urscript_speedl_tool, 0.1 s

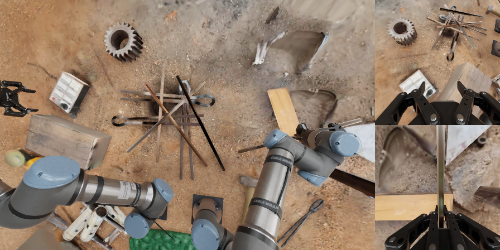R 388 899 -57, 0 100 0, 29 0 -96, 18. L -789 646 106, 35 94 -1, 30 -12 -95, 87. Camera 956, -16 99 0, 99 16 0

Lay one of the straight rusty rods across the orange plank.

speedl(in_tool([0.000, 0.000, 0.008, 0.00, 0.00, 0.00]), a=5) # right
rq_move(255) # right
speedl(in_tool([0.000, 0.000, 0.000, 0.00, 0.00, 0.00]), a=5) # left
rq_move(1) # left
